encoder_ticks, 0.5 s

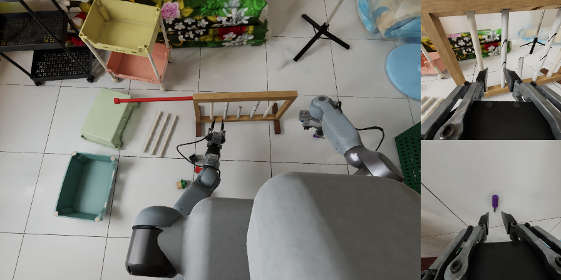R joints -24 58 -27 48 -49 -29 -72, 471 -448 57, -8 -41 -91, 98 -17 -1, 29. L joints 77 -79 -2 -78 -1 -21 -23, 472 95 169, 98 -10 -15, -11 -99 -8, 34. Camera 75 114 1201, 28 1 -96, 6 -100 0
1779,2713,1744,2597,1493,1718,1227,29,2924,1153,2023,1159,2035,1814,1783,34

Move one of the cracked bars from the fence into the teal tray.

1779,2716,1744,2597,1493,1718,1228,30,2881,1163,2093,1199,1977,1781,1745,34
